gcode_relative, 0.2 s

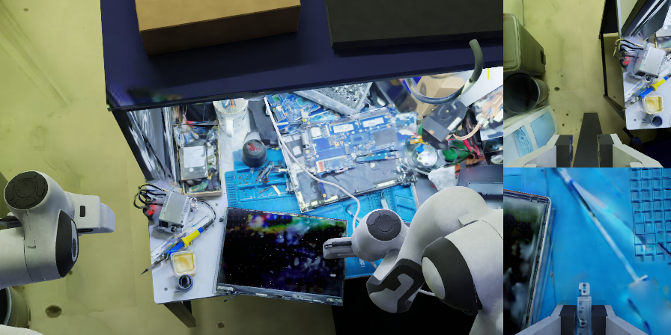R 308 -249 14, 0 0 -100, -1 -100 0, 11. L 335 394 303, 0 3 -100, 0 -100 -3, 19. Camera 10 44 1548, 33 -2 -94, -7 -100 0

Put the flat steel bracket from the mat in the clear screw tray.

T1 G91 G1 X-0.3 Y0.4 Z-0.1 A0.0 B0.0 C0.0 S3.9
T2 G91 G1 X0.0 Y0.0 Z0.0 A0.0 B0.0 C0.0 S20.1
